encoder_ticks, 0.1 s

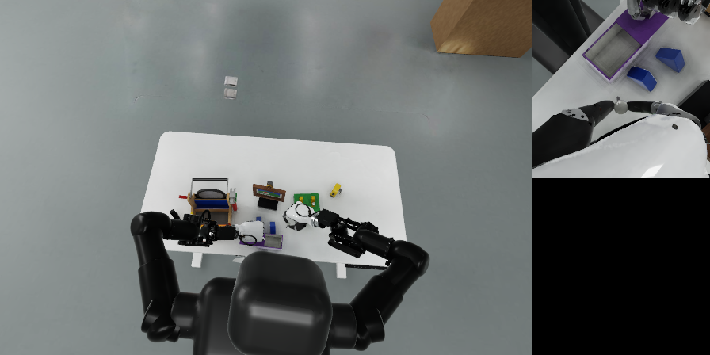R joints 62 -40 -5 95 -94 3 -4, 340 -89 96, -26 39 -88, 78 63 4, 12, tips -19 120 199, -20 160 220, -32 110 174, -53 115 167, -72 125 156. L joints -71 21 30 -89 130 13 5, 287 56 57, -5 4 -100, 4 -100 -4, 25, tips 30 113 189, 33 175 200, 39 126 148, 60 131 142, 82 134 135. Camera 37 5 1247, 41 0 -91, 4 -100 1
2749,1591,1987,3134,977,2087,2000,12,-19,120,199,-20,160,220,-32,110,174,-53,115,167,-72,125,156,1236,2288,2392,1036,3531,2193,2108,25,30,113,189,33,175,200,39,126,148,60,131,142,82,134,135

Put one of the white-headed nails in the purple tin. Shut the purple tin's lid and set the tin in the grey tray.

2696,1607,1988,3220,999,2051,1917,0,-19,120,199,-20,160,220,-32,110,174,-53,115,167,-72,125,156,1235,2288,2394,1036,3530,2187,2106,0,30,113,190,33,175,200,39,126,148,60,131,142,82,134,135
